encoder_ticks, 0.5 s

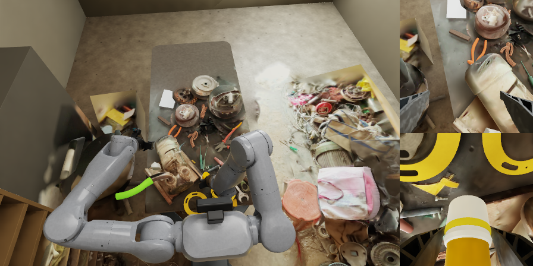R joints 39 -100 -66 -131 -2 34 6, 315 0 96, 45 31 -84, -37 92 14, 47. L joints 112 17 -111 -113 -117 47 17, 462 296 283, 55 -15 -82, -28 -96 -1, 83. Camera -98 47 1282, 51 -3 -86, -8 -100 -2
2490,909,1301,557,2025,2431,2114,47,3318,2237,786,764,713,2578,2245,83

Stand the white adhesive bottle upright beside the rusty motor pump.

2397,809,1299,599,1922,2493,2208,35,3318,2237,786,764,713,2578,2245,83
